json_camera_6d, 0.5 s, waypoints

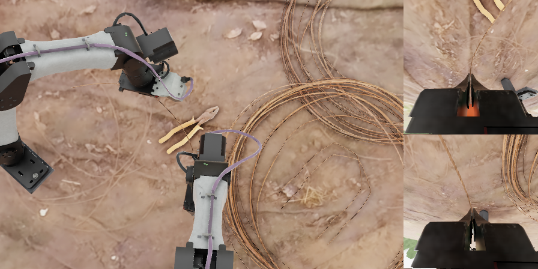R -16 180 1210, -16 27 95, 97 21 11, 0. L -166 -115 1277, 11 31 94, -27 92 -27, 1. Camera 1570, 0 -29 -96
{"right": {"position": [-0.016, 0.180, 1.210], "rotation": [0.171, -0.940, 0.294, 0.972, 0.210, 0.105], "gripper": 0.000}, "left": {"position": [-0.166, -0.115, 1.277], "rotation": [0.956, 0.225, -0.189, -0.271, 0.923, -0.273], "gripper": 0.001}}

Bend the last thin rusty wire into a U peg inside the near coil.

{"right": {"position": [-0.030, 0.177, 1.208], "rotation": [0.069, -0.953, 0.296, 0.983, 0.116, 0.145], "gripper": 0.000}, "left": {"position": [-0.143, -0.114, 1.286], "rotation": [0.989, -0.010, -0.149, -0.032, 0.961, -0.275], "gripper": 0.000}}
